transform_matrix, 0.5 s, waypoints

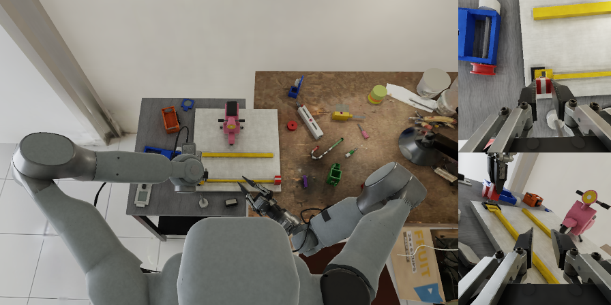R 395 -24 69, 73 68 -9, 64 -63 44, 26. L 407 136 67, 25 1 -97, -1 -100 -1, 18. Camera -7 4 1229, 40 2 -91, 1 -100 -1
right matrix: -0.241 0.641 0.729 0.395 0.376 -0.631 0.679 -0.024 0.895 0.437 -0.089 0.069; gripper: 0.026
left matrix: 0.967 -0.010 0.253 0.407 -0.012 -1.000 0.006 0.136 0.253 -0.008 -0.967 0.067; gripper: 0.018

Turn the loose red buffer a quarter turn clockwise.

right matrix: -0.241 0.640 0.729 0.395 0.377 -0.631 0.678 -0.024 0.894 0.439 -0.089 0.069
left matrix: 0.967 -0.007 0.255 0.412 -0.008 -1.000 0.005 0.134 0.255 -0.007 -0.967 0.066; gripper: 0.000
